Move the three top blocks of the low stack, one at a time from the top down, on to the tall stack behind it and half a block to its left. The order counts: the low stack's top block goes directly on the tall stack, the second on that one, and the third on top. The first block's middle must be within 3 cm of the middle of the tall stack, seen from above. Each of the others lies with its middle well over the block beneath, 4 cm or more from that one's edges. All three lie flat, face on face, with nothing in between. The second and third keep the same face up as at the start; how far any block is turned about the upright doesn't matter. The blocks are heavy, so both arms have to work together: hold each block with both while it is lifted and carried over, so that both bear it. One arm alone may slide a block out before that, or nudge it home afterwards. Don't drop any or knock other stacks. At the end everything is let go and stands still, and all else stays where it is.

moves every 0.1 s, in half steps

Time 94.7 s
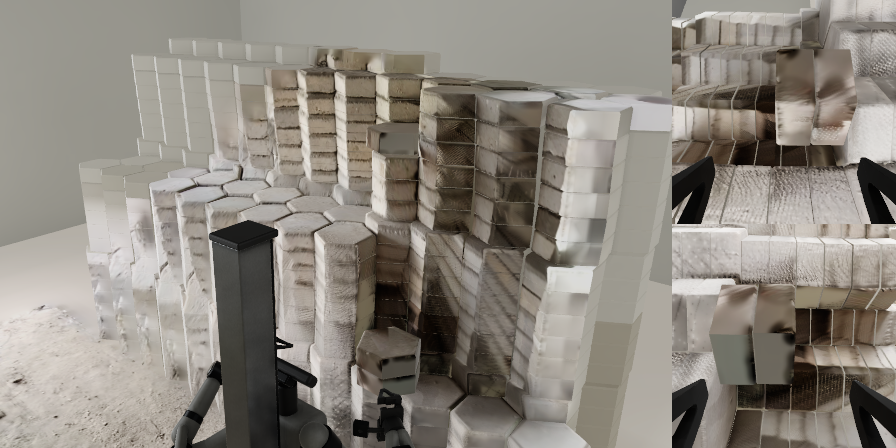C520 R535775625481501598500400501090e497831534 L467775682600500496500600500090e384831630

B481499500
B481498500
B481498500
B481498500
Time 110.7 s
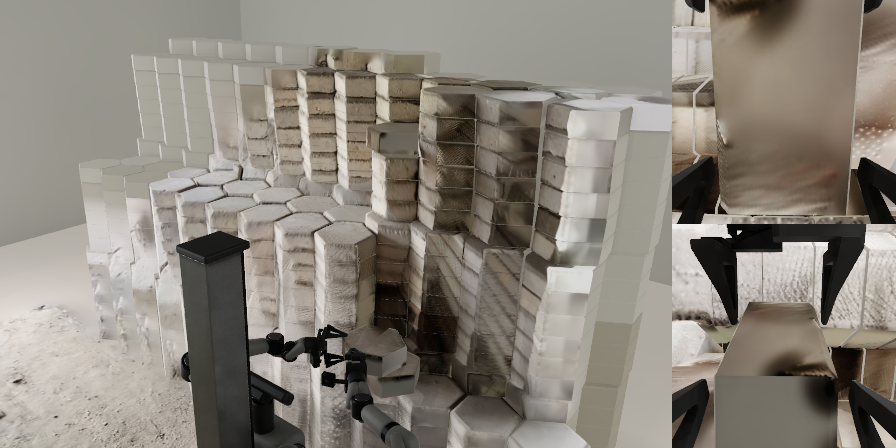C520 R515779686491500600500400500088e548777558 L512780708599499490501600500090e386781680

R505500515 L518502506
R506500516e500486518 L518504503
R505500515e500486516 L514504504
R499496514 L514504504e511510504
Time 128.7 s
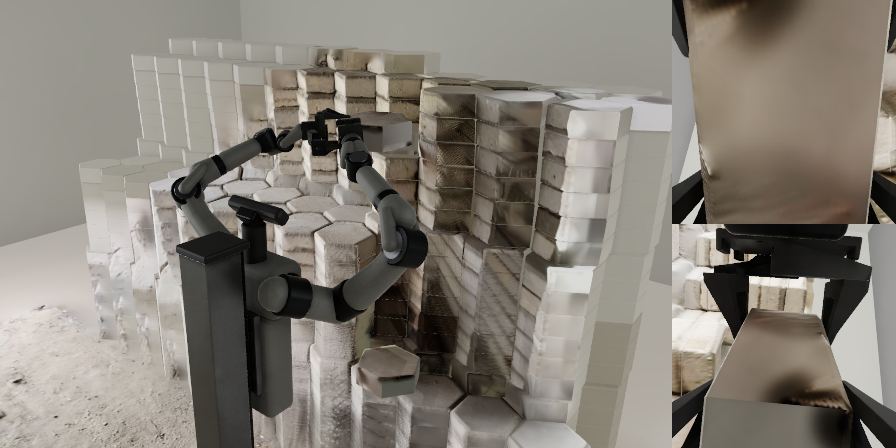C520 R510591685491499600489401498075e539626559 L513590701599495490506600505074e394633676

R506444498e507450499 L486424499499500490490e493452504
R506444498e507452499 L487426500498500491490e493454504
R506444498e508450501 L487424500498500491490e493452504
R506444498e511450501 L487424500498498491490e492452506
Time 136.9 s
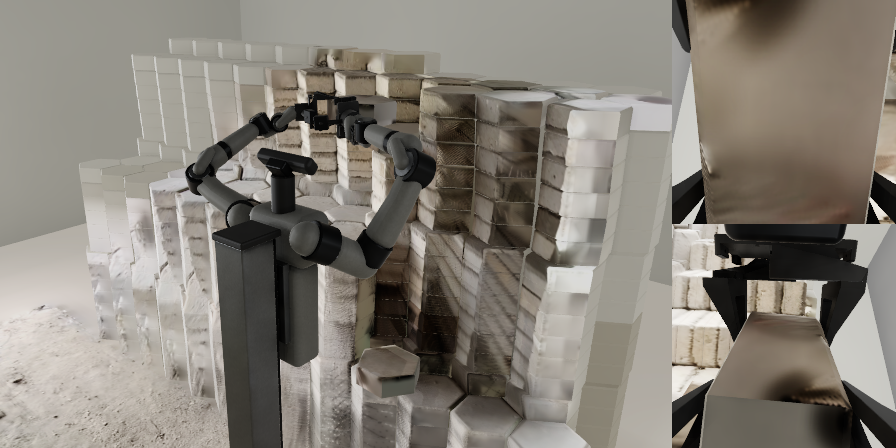C520 R505585735472502596492400499075e549596608 L505585751600495508504600501074e401628697

R516498500 L497480497 B518501500
R516498500 L497482497 B519501500
R516498500 L497482497 B519501500
R516498500 L497480497 B519501500
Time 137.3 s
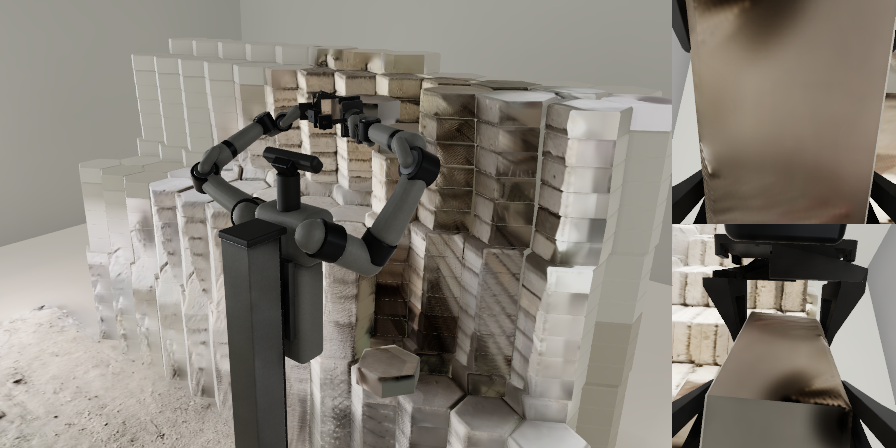C520 R507585738472502596492400499075e552596611 L508585755600495508504600501074e403628700

R516498500 L497482497 B518501500
R516498500 L497482497 B518501500
R516498500 L497482497 B518501500
R516498500 L497482497 B518501500
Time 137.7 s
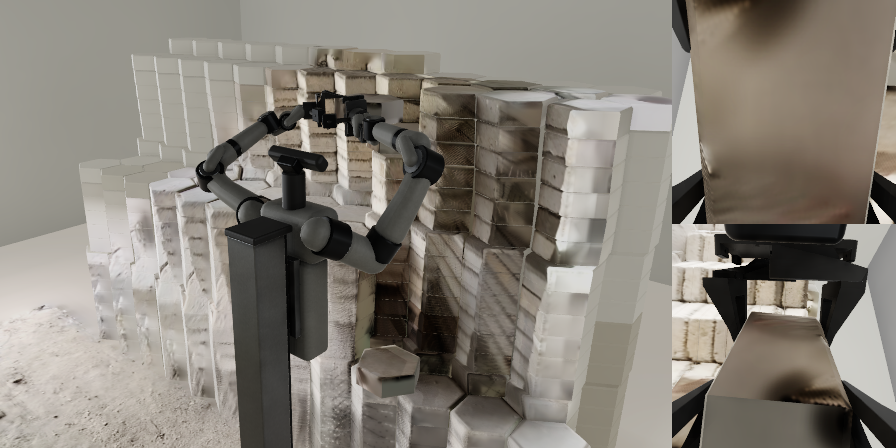C520 R511585742472502596492400499075e555596615 L512585759600495508504600501074e407628704

R516498500 L497480497 B519501500
R516498500 L497480497 B519501500
R514498498 L497482497 B519501500
R516498500 L497482497 B519501500
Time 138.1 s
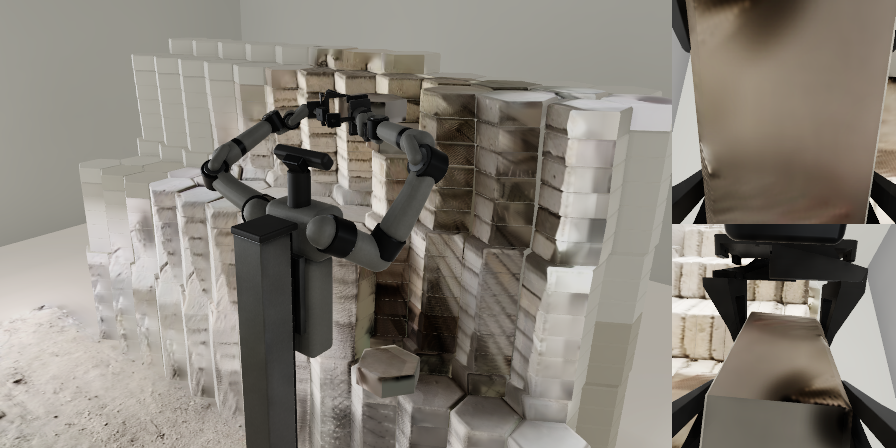C520 R514585745472502596492400499075e558596618 L514585762600495508504600501074e410628708

R516498500 L497482497 B518501500
R516498500 L497480497 B518501500
R516498500 L497480497 B518501500
R516498500 L497482497 B518501500
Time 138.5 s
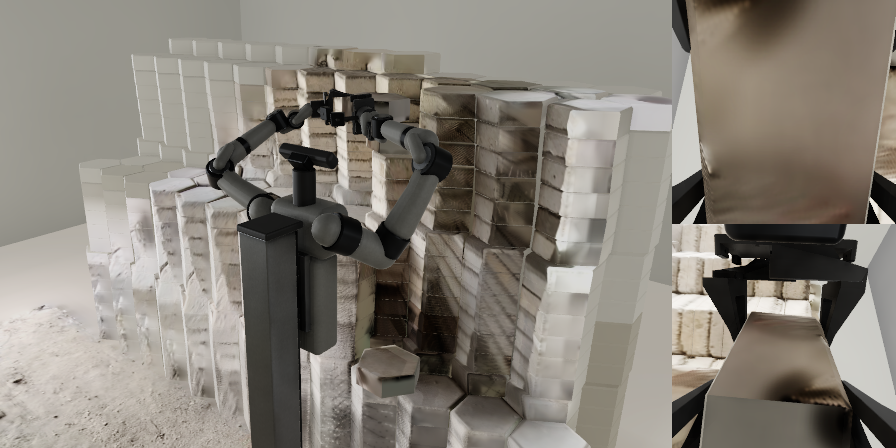C520 R517585749472502596492400499075e562596622 L518585766600495508504600501074e413628712

R516498500 L497482497 B519501500
R516498500 L497482497 B519501500
R516498500 L497480497 B519501500
R516498500 L497482497 B519501500
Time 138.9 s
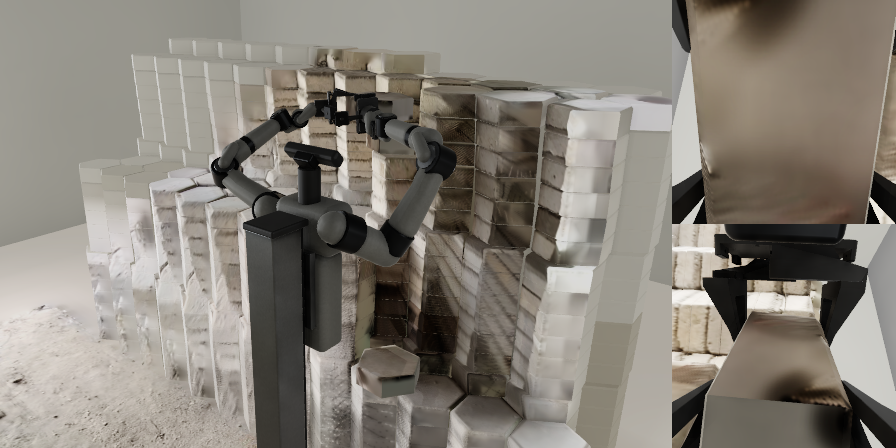C520 R520585753472502596492400499075e565596626 L521585770600495508504600501074e416628715

R516498500 L497482497 B518501500
R516498500 L497480497 B518501500
R516498500 L497480497 B518501500
R516498500 L497482497 B513501500
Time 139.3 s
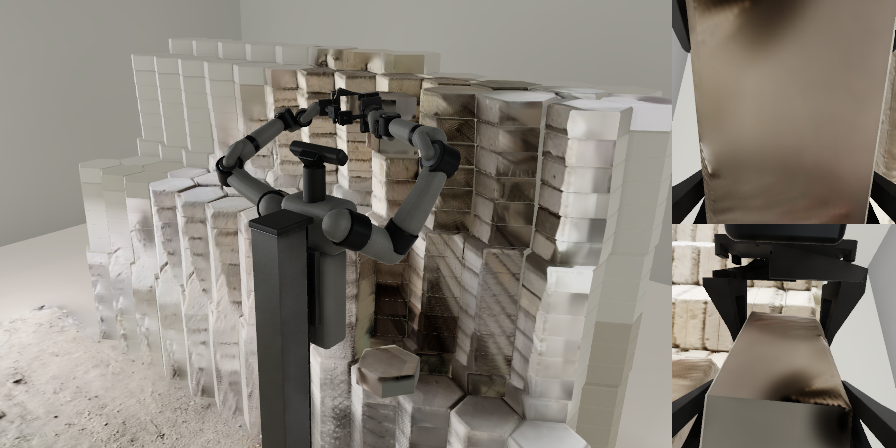C520 R523585756472502596492400499075e568596629 L524585773600495508504600501074e419628719

R516498500 L497482497 B509501500
R514498498 L497482497
R516498500 L497480497
R516498500 L497480497
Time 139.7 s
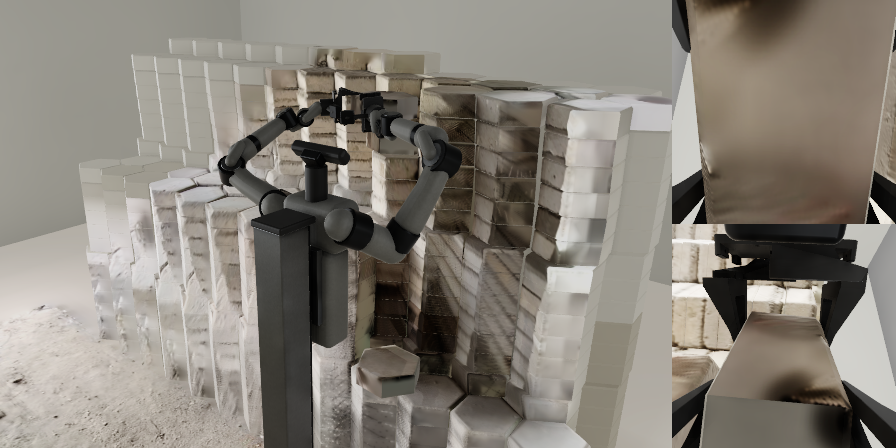C520 R524585757472502596492400499075e569596631 L525585774600495508504600501074e420628720

R516498500 L497482497
R523510502 L504494499
R531520505 L513504500502498499490
R536530506500504503490 L518514500
R542534506498506504490 L524520500
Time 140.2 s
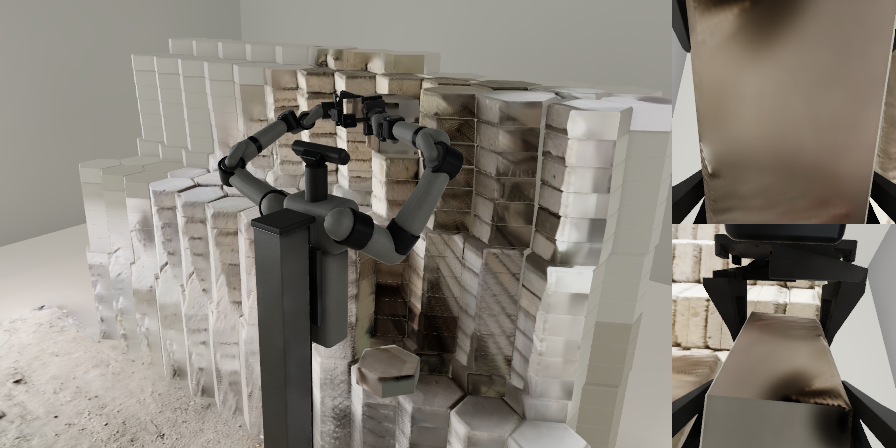C520 R525588758471501596492400499075e570598631 L526588775599495509504600502074e420628720

R539532506498506504490 L524518498
R538526504498506504490 L523514496
R530518501498504504490 L516506494500502500490
R523512499500504506490 L511502491
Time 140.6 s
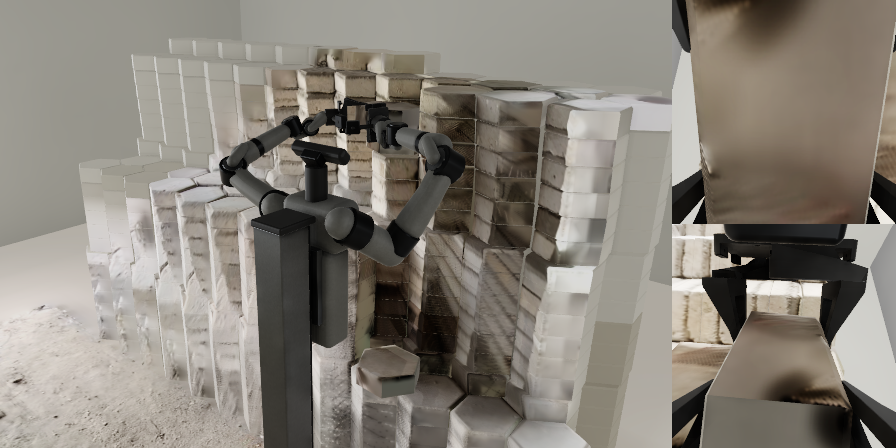C520 R529594759472502596494400500075e571600632 L529594776600497509503600500074e421628721

R517510498500504506490 L507502489501502502490
R513510497500504506490 L505504490
R511514498498502507490e516520500 L505510490500502503490
R510520499497502508490e517524501 L505516490
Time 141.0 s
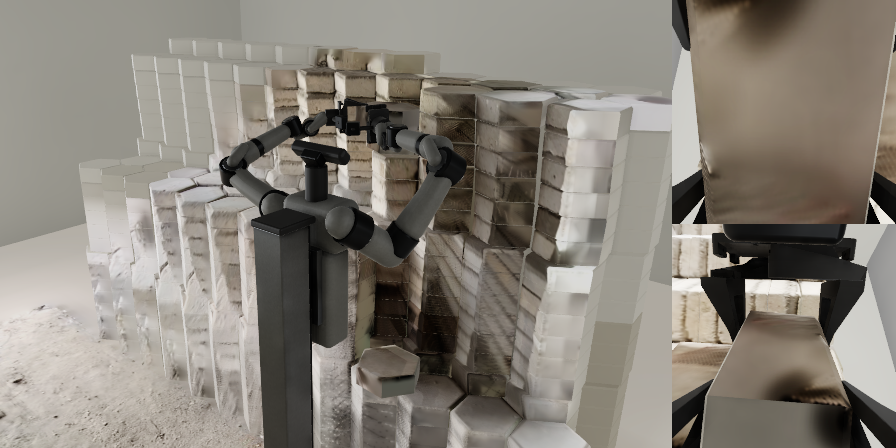C520 R529595759472500596495400498075e572602632 L529595776600497509503600501074e421629721

R510522499494502508490 L505522490497502505490
R508526501492502507490 L506528492498502507490
R508526501492502507490 L508528491498502507490
R506530500492502509490 L509532492498502510490
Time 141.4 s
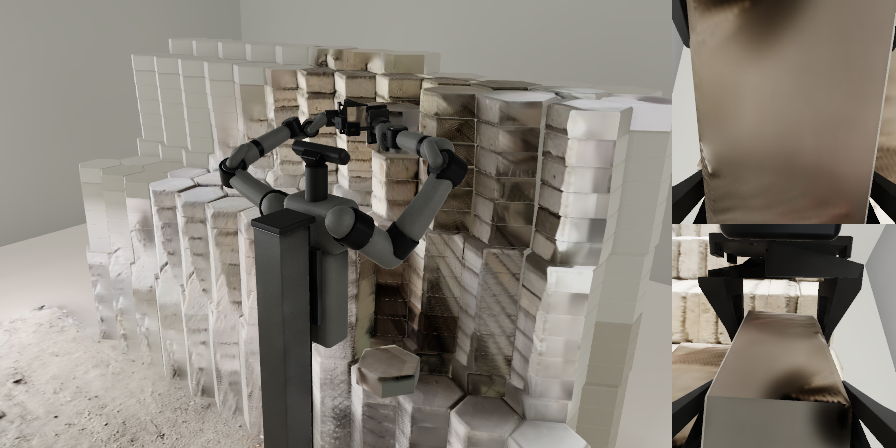C520 R529595759472499596496400498074e573603632 L529595776599496509504600501074e421630721

R506534500492502509490 L509538492498502510490
R506534500492502507490 L509538492498502510490
R507534502491502508490 L509538492496502511490
R507534502491502508490e511518504 L512538492496502511490
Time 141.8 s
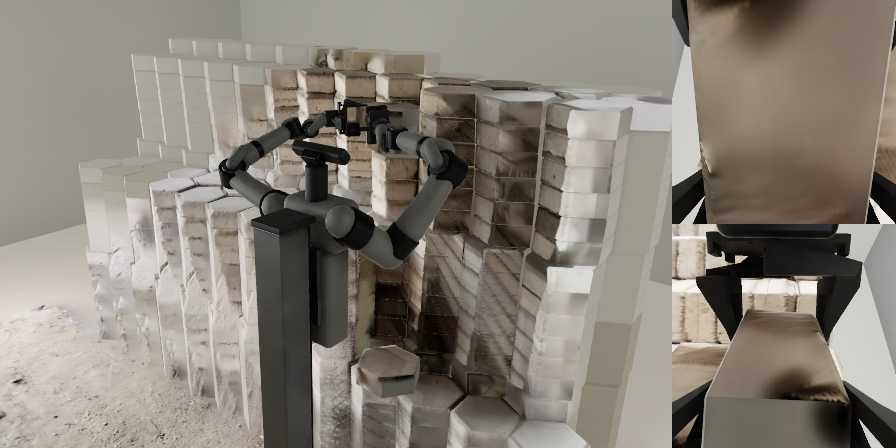C520 R529595759472498596497400497074e573604632 L529595776599496510504600501074e420630721

R507532502490502506490e511518504 L512538492496504511490
R505534503490500506490 L513538494496504511490
R505534503490500506490 L512538495496502511490
R508534503491502505490 L512538495496502511490
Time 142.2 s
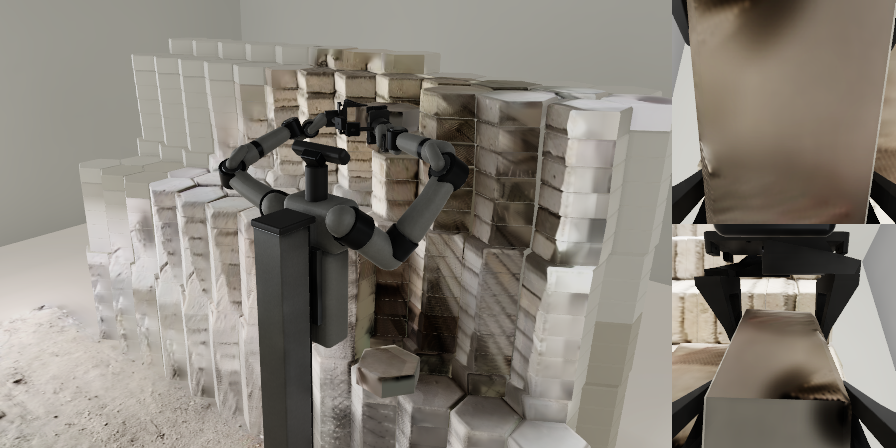C520 R529595759473498596498400497074e574605632 L529595776599496510504600501074e420630721

R508534503490502504490 L513538494496502511490
R505532503490500504490 L513538494496504511490
R505532503490500504490 L513538494496504511490
R505530503490500504490 L512536495496502511490
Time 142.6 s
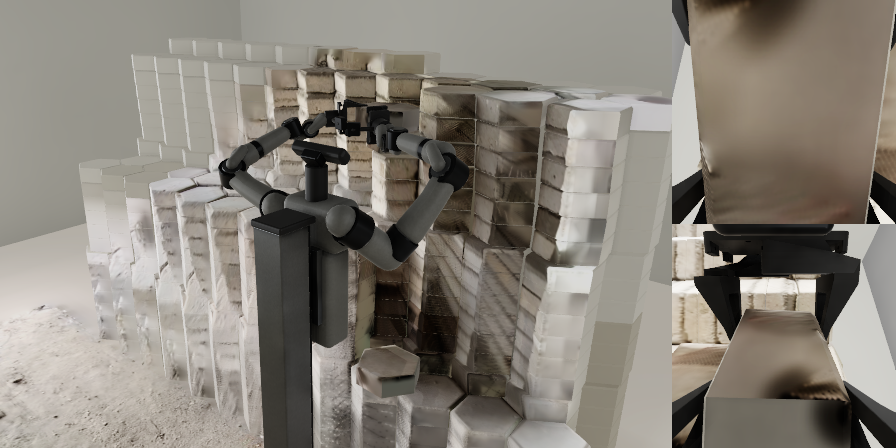C520 R529595758473498596498400497074e574605632 L529595775599496509504600501074e420630721

R503528503491500502490 L513538497496502511490
R504528505491500502490 L512538495496502511490
R504532505491500502490 L512544495496502511490
R502534506491500502490 L515550495496502511490
R502534506491500502490 L515550495496502511490
R501534507491500502490 L515556495496502511490
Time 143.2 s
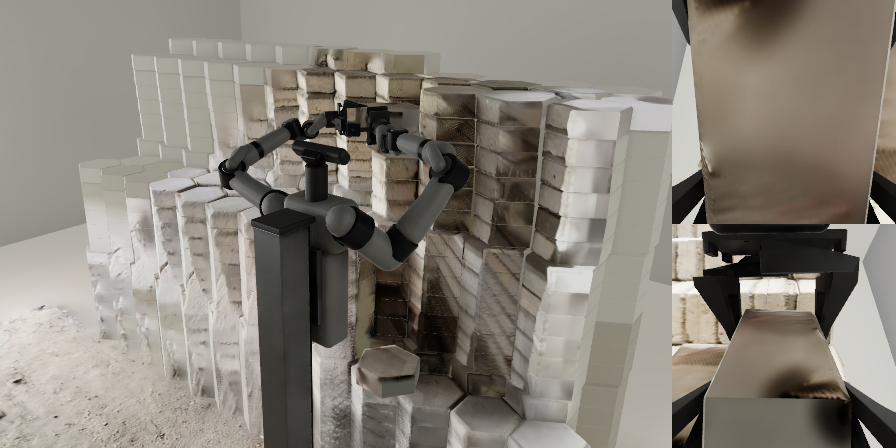C520 R529595758472498596499400497074e574606632 L529596775599495509505600501074e420631720

R501536507491500502490 L515560495495502512490
R501536507493500501490 L517560496496502514490
R501538507493500501490 L517564496496502514490
R499538508493500501490 L517570496496502514490
